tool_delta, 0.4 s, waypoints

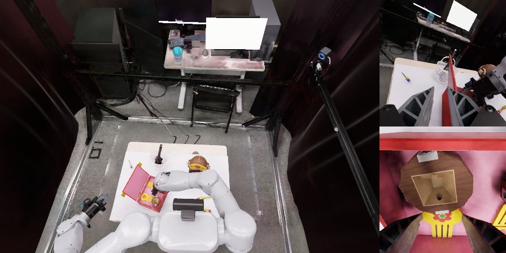R -246 1427 433, -36 92 14, -37 0 -93, 49. L -479 1228 330, 47 32 83, 86 -40 -33, 17. Camera 1518, -1 84 54, 100 1 0

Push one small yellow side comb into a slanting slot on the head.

R512502435494501510457 L500500500500500500501
